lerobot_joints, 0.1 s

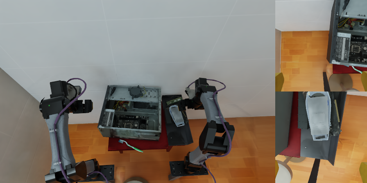R joints -11 93 79 -69 -7 -15, 315 -309 265, 15 10 -98, 8 -99 -8, 93. L joints 12 76 98 -83 7 11, 274 308 428, 48 -2 -88, -1 -100 2, 93. Camera -118 16 1108, 57 -1 -82, -5 -100 -2
{"right_j1.pos": -10.9, "right_j2.pos": 93.2, "right_j3.pos": 79.4, "right_j4.pos": -68.8, "right_j5.pos": -7.1, "right_j6.pos": -14.7, "right_grip.pos": 100, "left_j1.pos": 12.0, "left_j2.pos": 76.3, "left_j3.pos": 97.8, "left_j4.pos": -83.3, "left_j5.pos": 6.9, "left_j6.pos": 10.9, "left_grip.pos": 100}

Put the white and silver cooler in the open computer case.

{"right_j1.pos": -10.2, "right_j2.pos": 99.7, "right_j3.pos": 78.8, "right_j4.pos": -66.4, "right_j5.pos": -9.3, "right_j6.pos": -16.8, "right_grip.pos": 100, "left_j1.pos": 12.0, "left_j2.pos": 76.3, "left_j3.pos": 97.8, "left_j4.pos": -83.3, "left_j5.pos": 6.9, "left_j6.pos": 10.9, "left_grip.pos": 100}
